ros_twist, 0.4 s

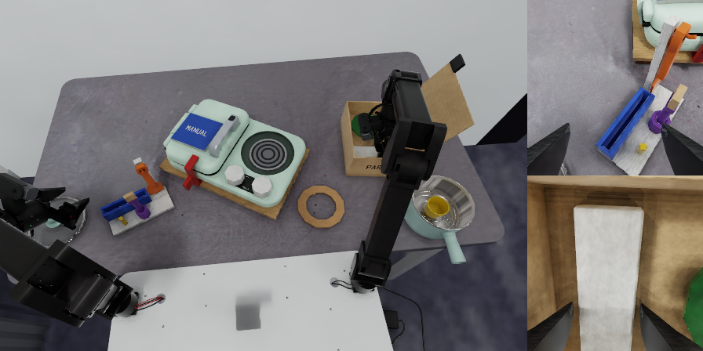R 363 -433 68, -16 -1 -99, 98 -13 -15, 50. L 222 387 199, 69 -38 -61, -48 -88 0, 71. Camera -146 -44 865, 50 -3 -87, -9 -100 -1

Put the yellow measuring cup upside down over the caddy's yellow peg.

right_twist: {linear: {x: 0.007, y: -0.001, z: 0.098}, angular: {x: -0.03, y: -0.22, z: -0.02}}
right_gripper: {position: 0.051}
left_twist: {linear: {x: 0.000, y: 0.000, z: 0.000}, angular: {x: 0.00, y: 0.00, z: 0.00}}
left_gripper: {position: 0.072}
